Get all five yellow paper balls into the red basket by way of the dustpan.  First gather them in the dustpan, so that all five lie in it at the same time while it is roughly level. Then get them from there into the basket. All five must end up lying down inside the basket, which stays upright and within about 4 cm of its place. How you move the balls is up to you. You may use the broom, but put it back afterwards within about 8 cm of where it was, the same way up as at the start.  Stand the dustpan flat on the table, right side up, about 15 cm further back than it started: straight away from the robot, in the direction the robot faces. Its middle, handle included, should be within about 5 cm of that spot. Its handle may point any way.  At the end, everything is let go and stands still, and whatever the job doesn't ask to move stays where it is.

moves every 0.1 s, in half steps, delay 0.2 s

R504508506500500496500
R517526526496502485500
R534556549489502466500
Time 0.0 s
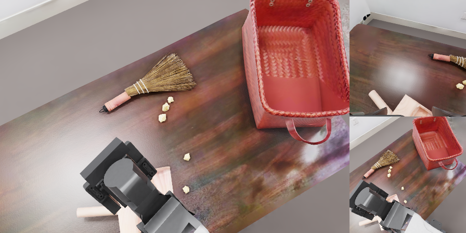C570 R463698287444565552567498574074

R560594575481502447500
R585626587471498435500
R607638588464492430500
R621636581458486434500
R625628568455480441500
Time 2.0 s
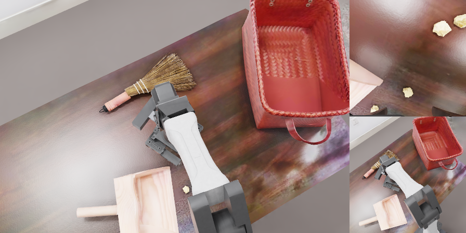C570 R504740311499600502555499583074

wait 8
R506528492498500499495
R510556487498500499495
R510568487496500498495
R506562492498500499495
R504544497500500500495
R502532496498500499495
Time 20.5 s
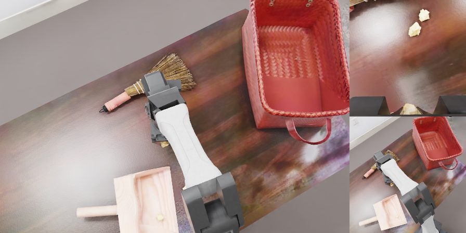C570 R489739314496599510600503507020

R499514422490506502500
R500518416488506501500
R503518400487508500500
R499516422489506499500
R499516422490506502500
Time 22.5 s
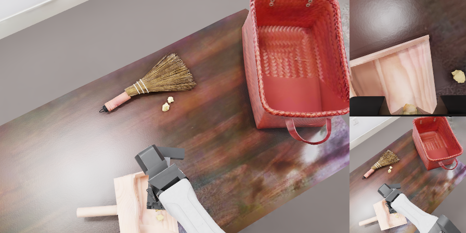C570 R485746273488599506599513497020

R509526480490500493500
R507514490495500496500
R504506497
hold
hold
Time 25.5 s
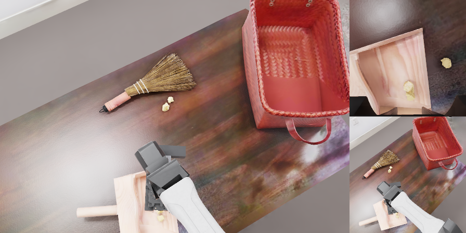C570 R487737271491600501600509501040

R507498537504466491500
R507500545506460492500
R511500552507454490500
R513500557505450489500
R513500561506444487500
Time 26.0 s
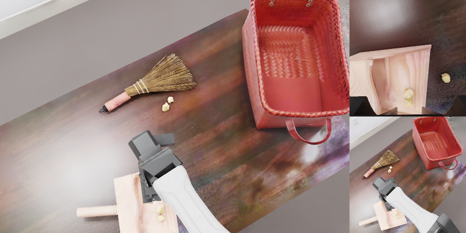C570 R486735278492600503598507520040

R513502566507440486500
R515502571507438486500
R515502576506434483500
R517504581504432482500
R515506585504430482500
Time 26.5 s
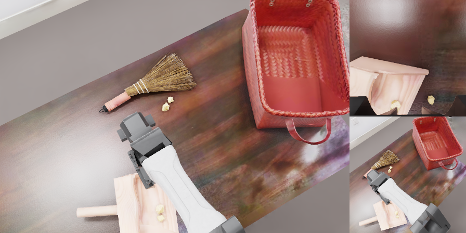C570 R487734290497600506585499552040

R514508586504428482500
R514510586502426481500
R514510588501426478500
R513512590500426478500
R511514589500426478500
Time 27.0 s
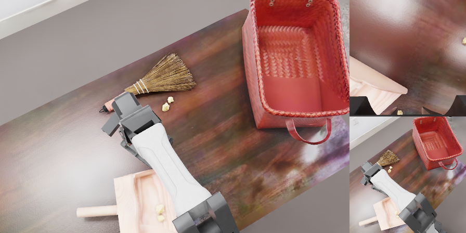C570 R487733307502600510555491583040

R510518587499428479500
R509518584497428479500
R508520581495430478500
R505522578495432478500
R505526573493434477500
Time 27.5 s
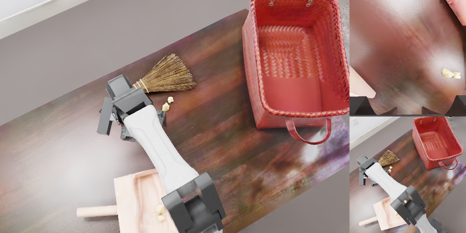C570 R487734324508599513512486598040

R503526568493438477500
R503528563492442479500
R503528559492446481500
R504528553492450481500
R505528546492454483500
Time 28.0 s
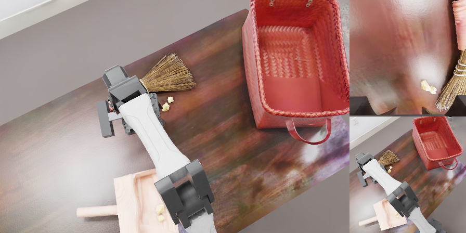C570 R486736337513598515472489596040

R504528539492460483500
R504528533492466485500
R504528529493472486500
R505528522494478488500
R507526514494484490500
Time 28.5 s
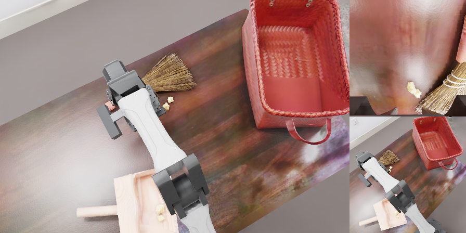C570 R485737345517597517448494585040

R506522510494492493500
R508522506495496496500
R507522503
R508524502495500496500
R509524500495500496500
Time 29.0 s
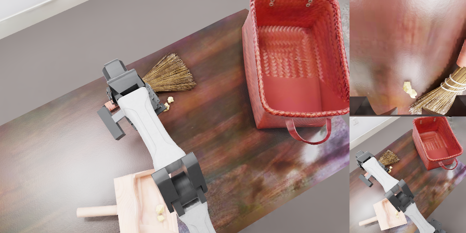C570 R485738347518597517441497581040

R507522499495500496500
R505516498
R503510499
R501504498
hold
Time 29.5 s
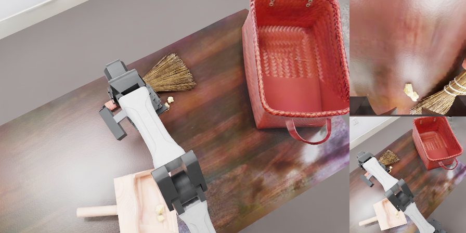C570 R486740347520597515441499580040

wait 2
R505522503
R510546507
R515560505
R518556504
R513542502
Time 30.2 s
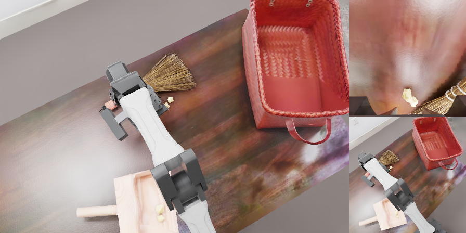C570 R486745348520597516441499580040

R509532500
R504522497
R501516498
R502514496500500500495
R502512496500500500495
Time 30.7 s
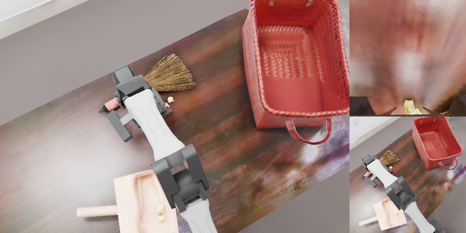C570 R488751349520597515441499581040

R503510495498500499495
R501502498500500500495
R501502498500500500495
R501502498500500500495
R501502498500500500495
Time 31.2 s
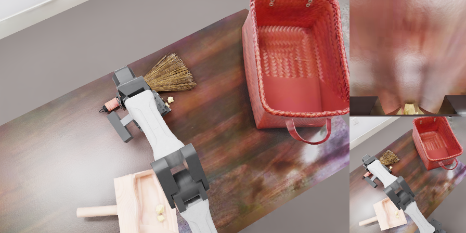C570 R489752349520597515441500580026

R501502498500500500495
R503502495498502499495
R503502495498502499495
R503502495498502499495
R503502495498502499495
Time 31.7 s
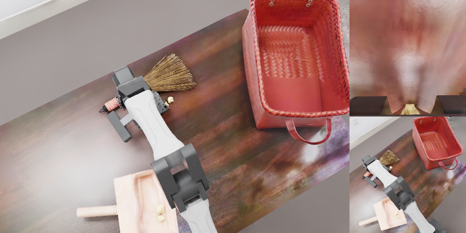C570 R488752349520597516440499580017

R502502496498500499495
R502502496498500499495
R496456494500500500508
R491410491
R487412498
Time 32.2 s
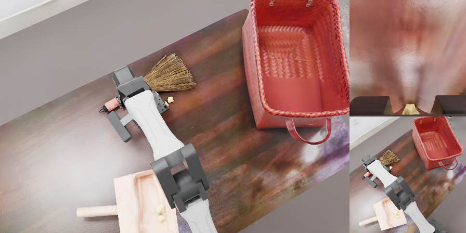C570 R489752349520597515440500580016

R473426529517500510500
R477454525515500510500
R480464519512500508500
R478466518512500508500
R478466518512500508500
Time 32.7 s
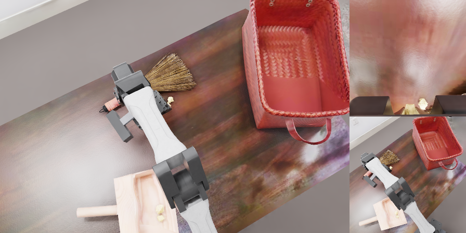C570 R490746346523597510441505581016

R484476515510500507500
R490488506505500504500
R496492500
R495492502
R496492500
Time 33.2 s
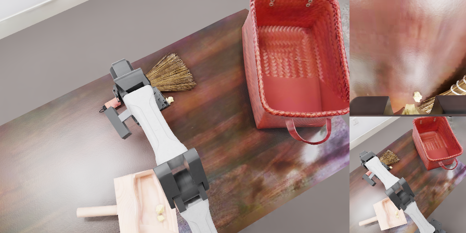C570 R489742348521597514442501581016

R496494500
R496494500
R496494500
R496494500
R498496499
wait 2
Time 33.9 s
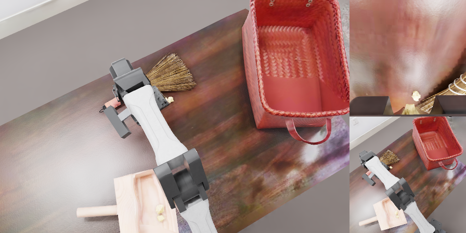C570 R489742348520597515442500581016

hold
hold
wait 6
R499504497
R501506498
R500504476498514504500
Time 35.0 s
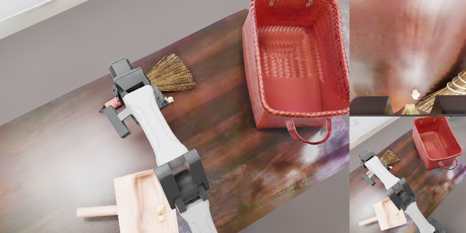C570 R488741348520597515441499581016

R501506456497530507500
R498502444497542512500
R497496441499548515500
R499496437499552517500
R499498436499554517500
R497500437499554517500
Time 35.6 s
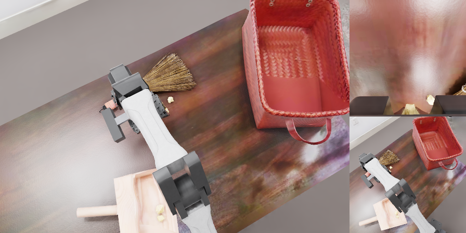C570 R489741339518598508457500590016

R494504438499554517500
R492504437499554517500
R492502437499554517500
R494502438497554516500
R492502437497554516500
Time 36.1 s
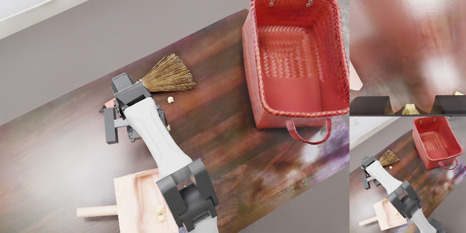C570 R490741325512599502488499599016

R492502437497554516500
R492504437497554516500
R492502437497554516500
R492502437495554515500
R492502437494556517500
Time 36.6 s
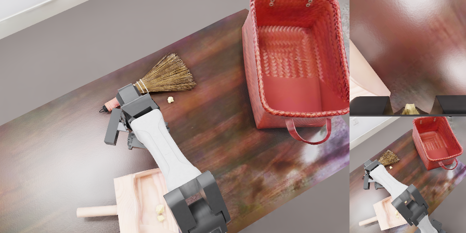C570 R490740312503600499520501598016

R492504438494556517500
R494504438493556514500
R495504440493554514500
R495504440493556514500
R495504440493556514500
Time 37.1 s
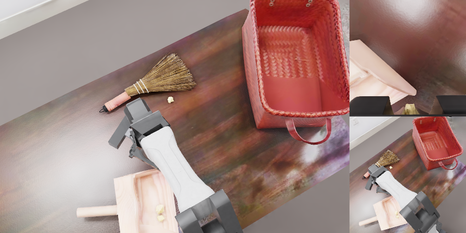C570 R490740299493600498549506587016

R495504440493556514500
R495504440492554516500
R492512443490556515500
R489520444490556515500
R485538453491542509500
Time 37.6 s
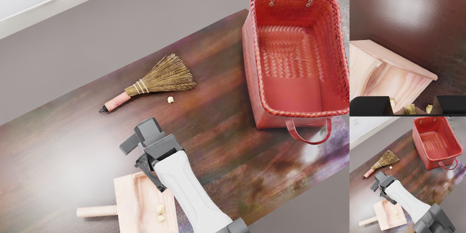C570 R489740285483598500573513567016

R482550458491528505500
R480552473493516501500
R483548481494510499500
R489532495494508499500
R496522498495506497500
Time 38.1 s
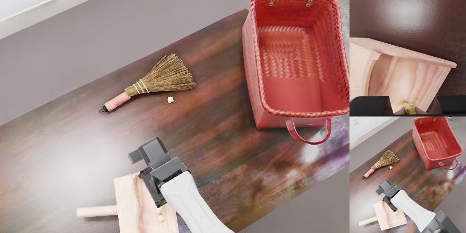C570 R487747277477597503584518551016

R501518498493504497500
R501518498495502497500
R501518498495502497514
R501518498495502497509
R501516498495502497500
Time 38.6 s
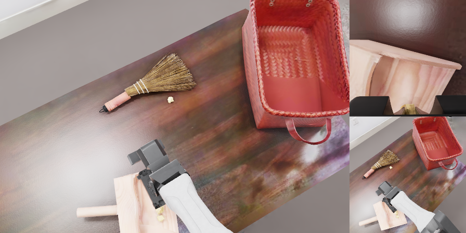C570 R486748276476597504585519550019

R501512498
R502506501
hold
hold
hold
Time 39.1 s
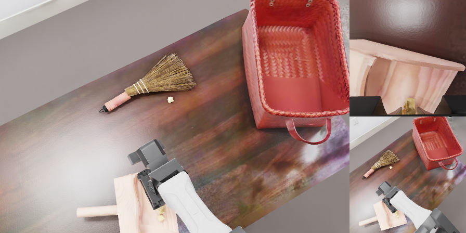C570 R486750276477597502585519549025

R500476500
R500452500
R506430507502500501516
R504410524509500504516
R496424531515498510507
R494446531515498510500
R497468521513498506500
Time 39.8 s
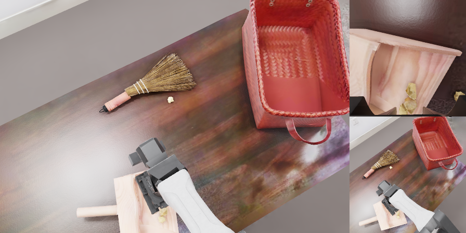C570 R488744273481598496586519547041

R497472516509498504500
R497472516509498504500
R497472516509498504500
R497476516509498504500
R498484513507498503500
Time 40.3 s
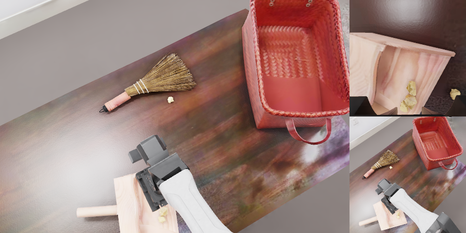C570 R487741275479598498586519548040

R501494507
R502500501
hold
hold
R500498504
